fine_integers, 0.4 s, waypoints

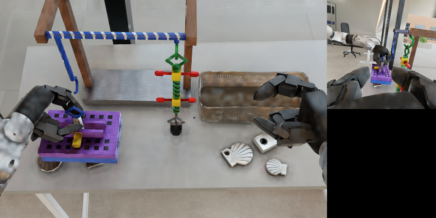R 314 -114 233, 3 100 8, 99 -4 13, 30, tips -21 79 124, -19 117 116, -53 60 56. L 345 196 116, 7 -70 -72, 100 8 2, 11, tips 1 73 125, 0 91 128, 42 40 58. Camera -3 -1 702, 55 5 -83, 6 -100 -2
31393,-11435,23343,-11074,-12313,-13689,3041,-2071,7928,12416,-1891,11723,11598,-5332,5991,5645,34475,19584,11627,16861,18194,-6706,1119,91,7318,12527,-6,9117,12828,4230,4041,5845

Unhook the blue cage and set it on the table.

31390,-11435,23342,-11207,-12335,-13590,3620,-2048,8028,12395,-1857,11616,11570,-5330,5990,5639,30166,15465,11320,16904,17682,-6520,0,92,7313,12529,-4,9124,12831,4230,4041,5844
